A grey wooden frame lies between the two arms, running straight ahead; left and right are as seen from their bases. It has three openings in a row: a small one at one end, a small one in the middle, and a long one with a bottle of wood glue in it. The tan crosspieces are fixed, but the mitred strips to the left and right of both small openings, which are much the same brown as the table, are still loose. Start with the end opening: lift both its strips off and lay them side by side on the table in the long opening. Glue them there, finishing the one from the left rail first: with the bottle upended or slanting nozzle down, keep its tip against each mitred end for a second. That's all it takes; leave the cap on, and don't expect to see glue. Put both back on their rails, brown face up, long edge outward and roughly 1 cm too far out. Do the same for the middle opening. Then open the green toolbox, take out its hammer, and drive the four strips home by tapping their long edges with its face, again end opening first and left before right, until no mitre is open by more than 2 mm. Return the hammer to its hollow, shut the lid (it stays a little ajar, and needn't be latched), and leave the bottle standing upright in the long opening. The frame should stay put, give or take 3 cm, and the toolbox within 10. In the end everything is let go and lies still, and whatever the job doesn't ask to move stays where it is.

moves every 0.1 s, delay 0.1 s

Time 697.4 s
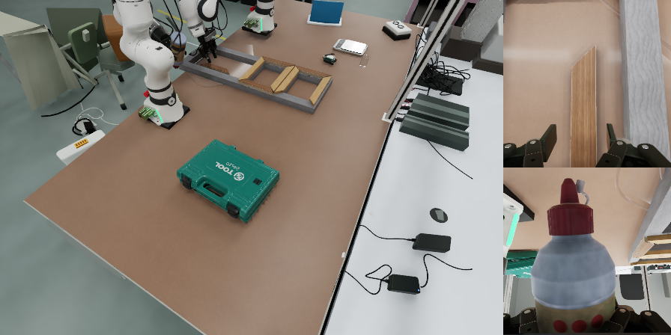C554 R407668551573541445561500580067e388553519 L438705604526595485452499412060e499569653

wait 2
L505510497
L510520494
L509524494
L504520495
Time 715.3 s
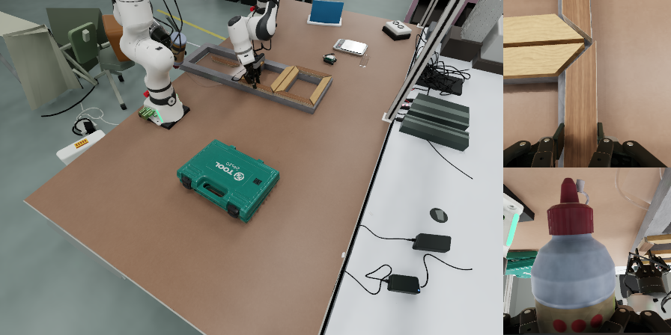C554 R407668551573541445561500580067e388553519 L504707540526595484448500414037e525587637

L500500500500500500463
L500500500500500500463
L500500500500500500463
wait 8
L500483500
L500466500
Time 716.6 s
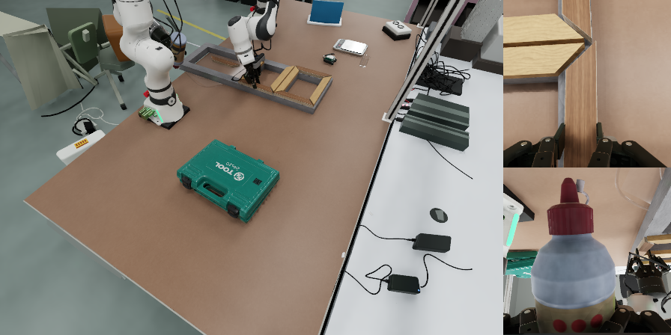C554 R407668551573541445561500580068e388553519 L504706540526595484448500414037e525584639

L486455516
L472459531
L457481546
L455494548500498500490
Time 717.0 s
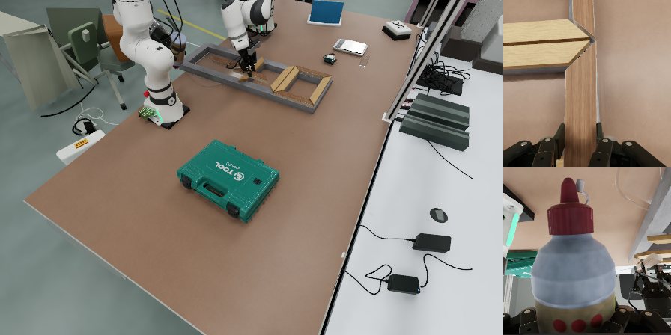C554 R407668551573541445561500580068e388553519 L493690550526595484448500415037e523574645

L453502549
L453500547
L454497547
L454498549499499500490
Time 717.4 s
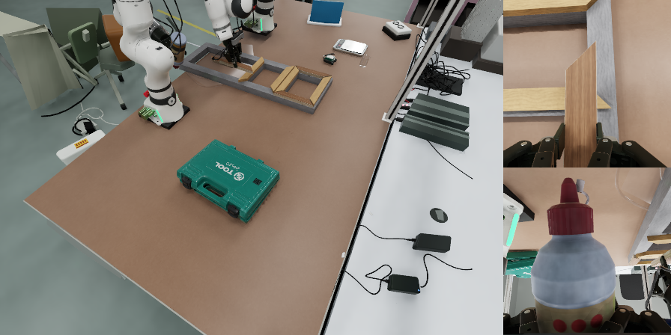C554 R407668551573541445561500580068e388553519 L473690571526595485449501414037e517566651

L454499548
L454498547499498500490
L453499547
L454501547
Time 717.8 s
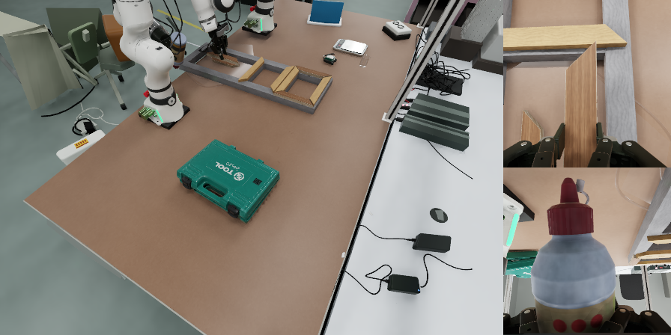C554 R407668551573541445561500580068e388553519 L453690591526595485451500413037e509563655

L466524535
L479546522
L492556506
L497548498
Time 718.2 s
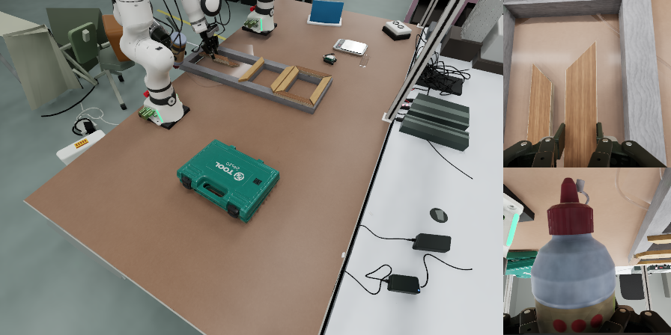C554 R407668551573541445561500580068e388553519 L442706603527595486451501413037e503567653

L500526494
L499519497
L499513499
L499509498
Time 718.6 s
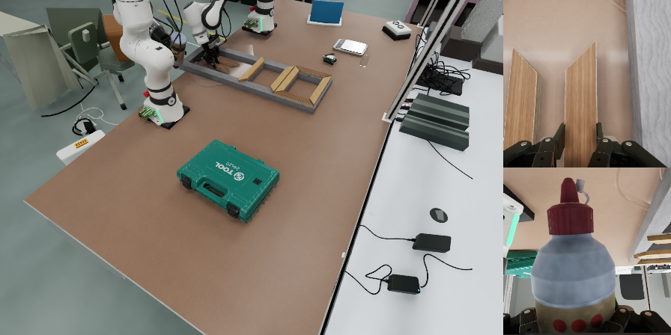C554 R407668551573541445561500580068e388553519 L442715602527595485451500413037e501573648

L499503498500499500523
L499500498500500500523
L500499499500500500523
L500499500500500500517
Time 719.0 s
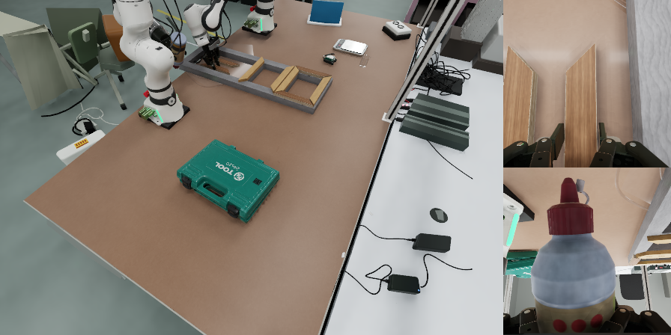C554 R407668551573541445561500580068e388553519 L442715602527595485451500413052e501574648

L500484500500500500508
L500468500
L504446501
L507439502
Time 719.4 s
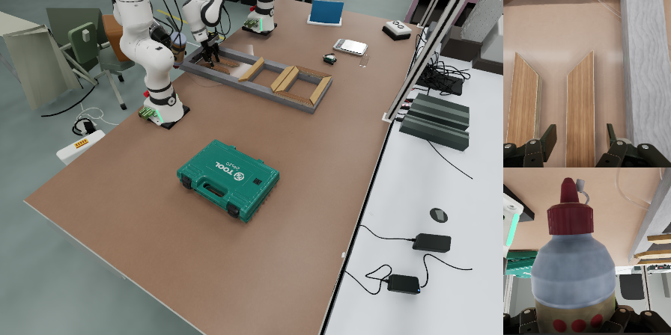C554 R407668551573541445561500580068e389553520 L442704601527595485451500413060e503568653

R506502514502503499490 L529453505
R511503529503507497490 L549470507
R519506548504512496490 L564488509
R523507557504514495490 L563492507
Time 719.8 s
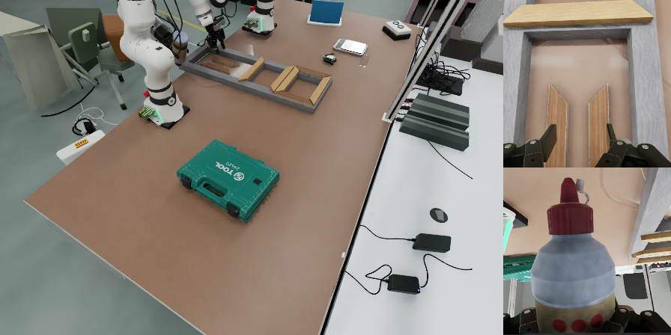C554 R412670561569541440568494573068e395558528 L460689603527595486451501413060e510555665

R524506562506514495490 L562493508
R521503561506513494490 L561493509
R520504560505513495490 L563493508
R521506560505514495490 L563493508
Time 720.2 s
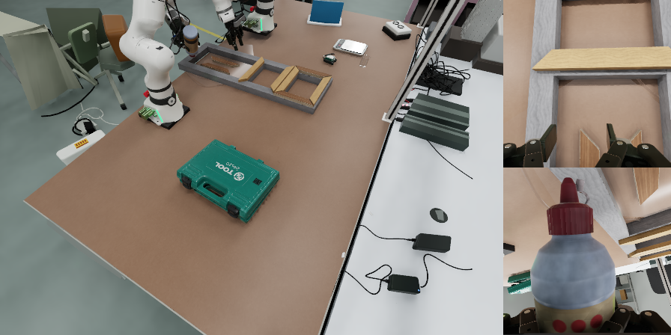C554 R422673586559543431580483557068e408573547 L486686606527595486451501413060e516546679

R521513554505513495490 L562494507
R519518548504511496490 L562493507
R513526532502506497490 L562493507
R511530522501504498490 L562493507
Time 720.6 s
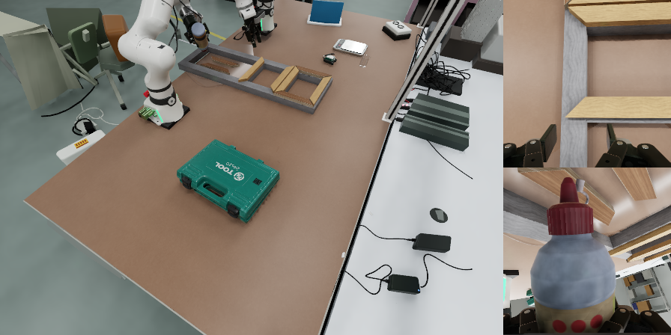C554 R430681605549545425587475542068e411589560 L513683608527595486451501413060e518542690

R508530509 L561494507
R506529506 L560494506
R503516503 L547495505
R501504502 L535496504
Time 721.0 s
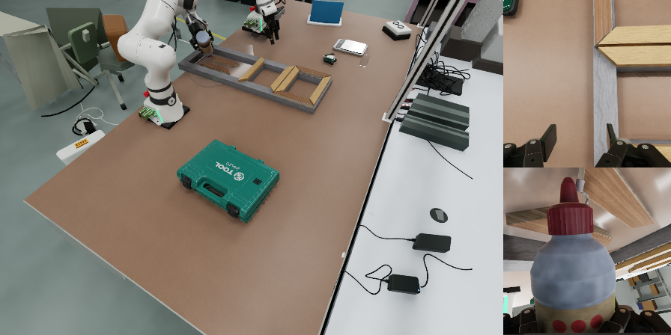C554 R433693607549544425587474541068e412598565 L538680611527595486451500413060e519540696

R500496501 L514498502
R500497500 L504499501
hold
hold
